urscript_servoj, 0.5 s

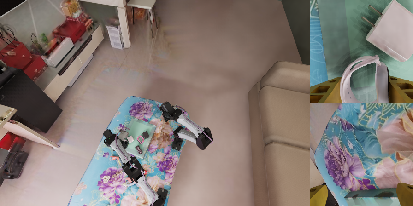R joints -27 44 36 -46 7 98, 187 -368 132, 46 -37 -80, -65 48 -59, 74. L joints -29 139 124 -71 19 63, 404 -35 59, -8 -33 -94, -100 6 7, 44. Camera 32 241 1269, 19 -50 -84, -94 -35 0
servoj([-0.4692, 0.7657, 0.6202, -0.7991, 0.1255, 1.7030]) # right
rq_move(56) # right
servoj([-0.5069, 2.4189, 2.1717, -1.2311, 0.3355, 1.0974]) # left
rq_move(137) # left

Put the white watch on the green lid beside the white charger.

servoj([-0.5034, 2.3931, 2.1221, -1.1621, 0.3094, 1.0949]) # left
rq_move(148) # left
